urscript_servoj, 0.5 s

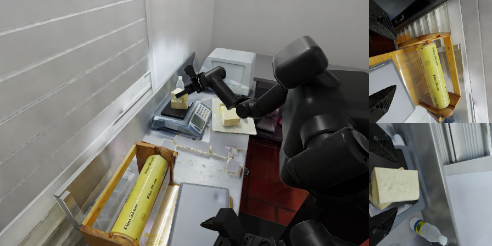R joints -35 -7 -28 -86 22 65 21, 623 -524 206, 72 -27 -64, -36 -93 -1, 95. L joints 57 8 49 -160 26 47 -33, 269 343 259, 79 -19 -59, -25 -97 -2, 95. Camera 199 601 888, 26 -75 -61, -94 -33 1
servoj([-0.6140, -0.1244, -0.4811, -1.4995, 0.3864, 1.1306, 0.3606]) # right
rq_move(0) # right
servoj([0.9881, 0.1362, 0.8588, -2.7901, 0.4592, 0.8201, -0.5735]) # left
rq_move(0) # left

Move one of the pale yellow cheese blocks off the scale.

servoj([-0.6347, -0.1570, -0.4699, -1.4130, 0.3283, 1.0860, 0.3168]) # right
rq_move(115) # right
